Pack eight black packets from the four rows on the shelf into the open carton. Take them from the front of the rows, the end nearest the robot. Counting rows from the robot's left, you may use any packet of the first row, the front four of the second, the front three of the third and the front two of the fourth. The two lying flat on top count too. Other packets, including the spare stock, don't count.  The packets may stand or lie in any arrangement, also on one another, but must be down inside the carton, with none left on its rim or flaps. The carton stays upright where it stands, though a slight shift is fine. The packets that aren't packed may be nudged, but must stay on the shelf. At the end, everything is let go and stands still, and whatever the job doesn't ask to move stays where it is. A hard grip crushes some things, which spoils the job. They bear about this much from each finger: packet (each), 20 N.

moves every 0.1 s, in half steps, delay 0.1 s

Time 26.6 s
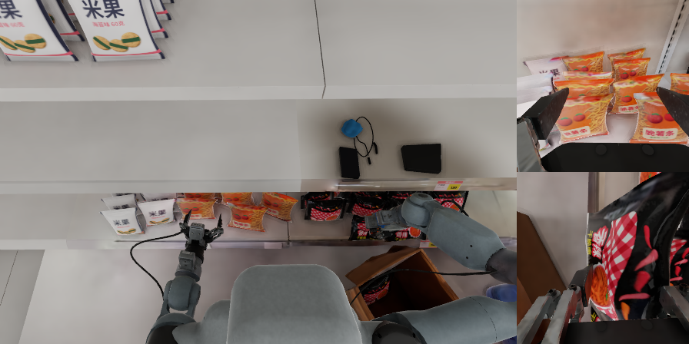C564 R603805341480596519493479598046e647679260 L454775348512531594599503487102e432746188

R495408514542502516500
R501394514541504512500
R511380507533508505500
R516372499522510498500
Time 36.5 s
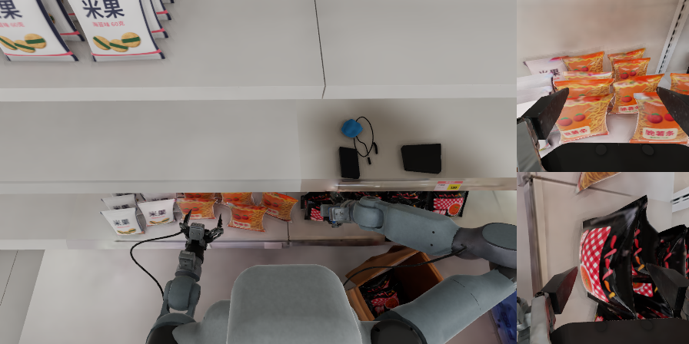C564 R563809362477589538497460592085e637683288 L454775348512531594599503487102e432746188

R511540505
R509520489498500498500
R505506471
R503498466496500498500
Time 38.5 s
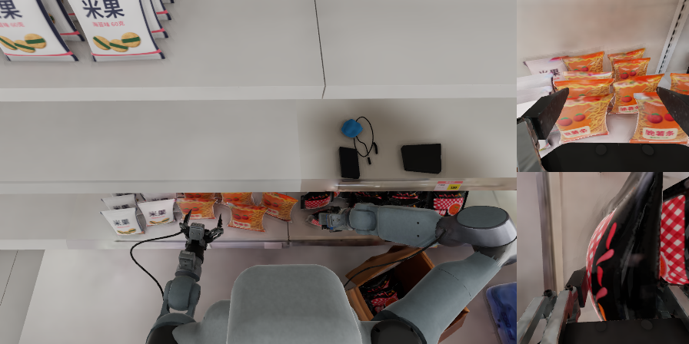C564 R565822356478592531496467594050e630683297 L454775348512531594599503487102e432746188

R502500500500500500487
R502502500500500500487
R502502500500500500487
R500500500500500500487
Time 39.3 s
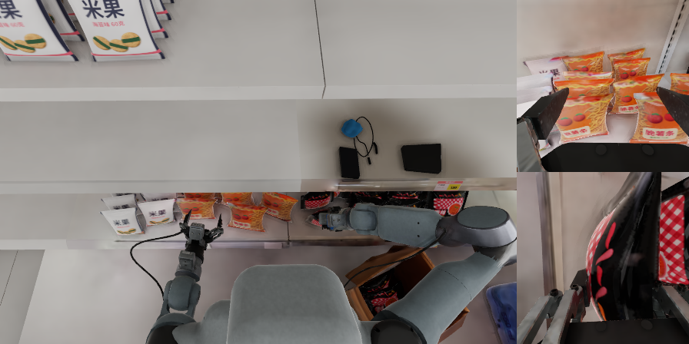C564 R565822356478592531496467594044e631683297 L454775348512531594599503487102e432746188

R500486498
R496482496
R496482496
R496482496e498480502
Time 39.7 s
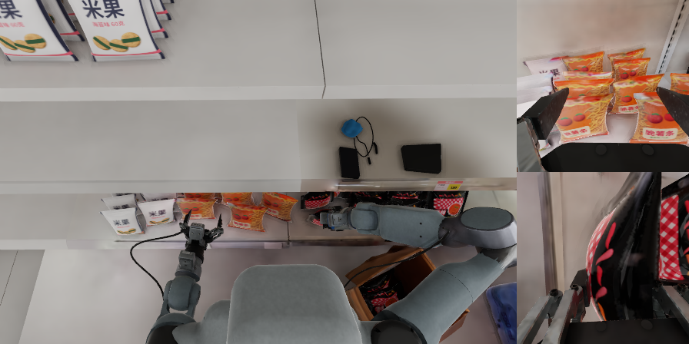C564 R566820355478592531496467594044e632681296 L454775348512531594599503487102e432746188

R496470496e502474496
R493458495
R499436484505496514500
R508422473510492523500
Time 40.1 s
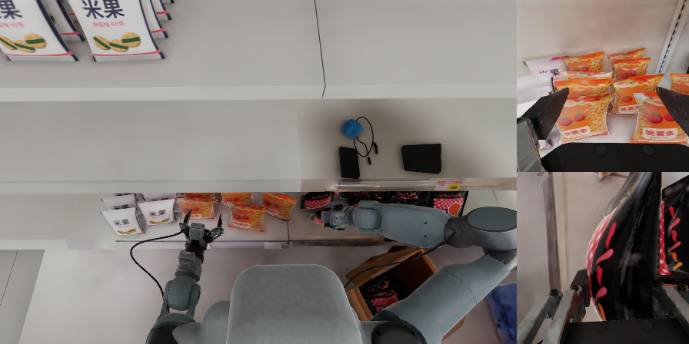C564 R566811354475591533495465594044e636677288 L454775348512531594599503487102e432746188

R520414460513492529500
R520406456515492533500
R534402453512496525500
R544400454509500513500
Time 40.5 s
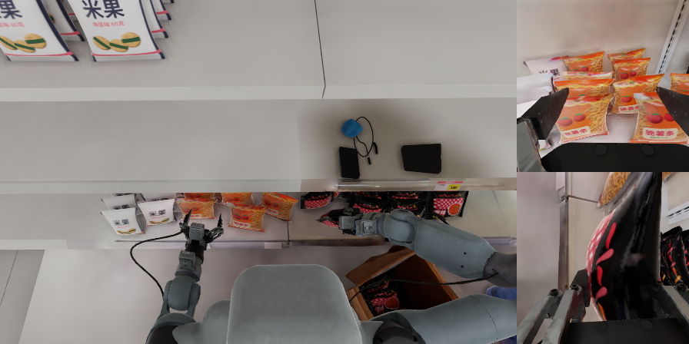C564 R573794345457582538498457590044e646678258 L454775348512531594599503487102e432746188

R548396459506506501500
R553396463506508495500
R555392465507508491500
R561394464507510487500
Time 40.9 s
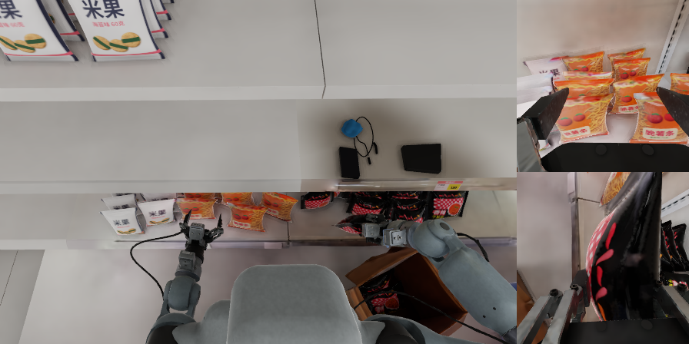C564 R586776334462583541501456590044e646692222 L454775348512531594599503487102e432746188

R562398456507508485500
R565406448505504486500
R566420434504500482500
R567428425504496480500
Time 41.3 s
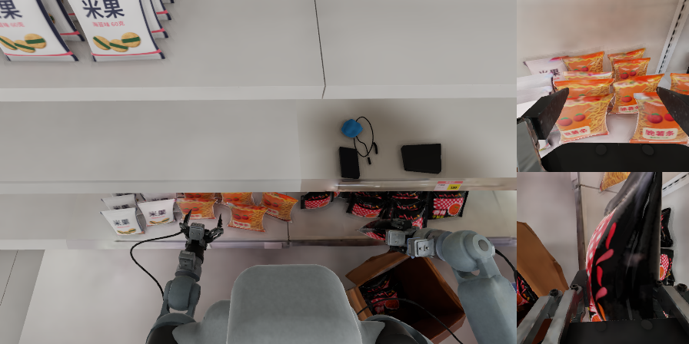C564 R601758323473586544499454589044e636700202 L454775348512531594599503487102e432746188

R560446412502488478500e448488416
R556460408500484478500e446468417
R544480414498484480500
R533488427498486482500
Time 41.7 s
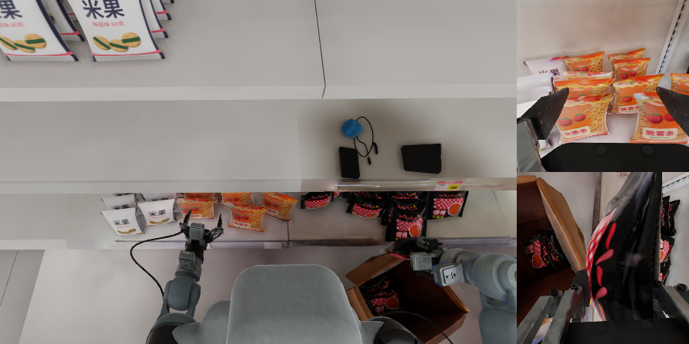C564 R613751305482589542484456588044e626698186 L454775348512531594599503487102e432746188

R519494446499488488500e461452449
R511498463501490492500e472436460
R504502478498494496500
R499500494
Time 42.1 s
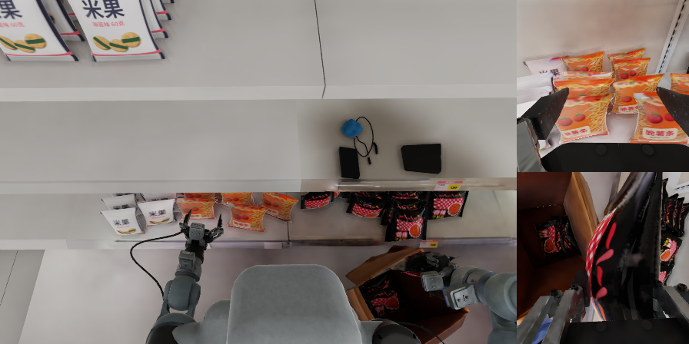C564 R616750296485590540476457587044e620692178 L454775348512531594599503487102e432746188

R496498502
R496498502
R496498502
R496498502
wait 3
R504508480500498498506
R510518459500496498500
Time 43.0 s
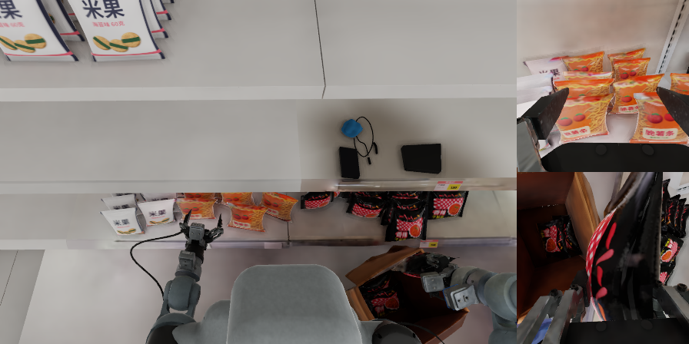C564 R616750295485591540474458587044e617690176 L454775348512531594599503487102e432746188

R518544432496494496500e439466451
R522562416496490496500e431460448
R520592416489490495500
R518612432489494495500
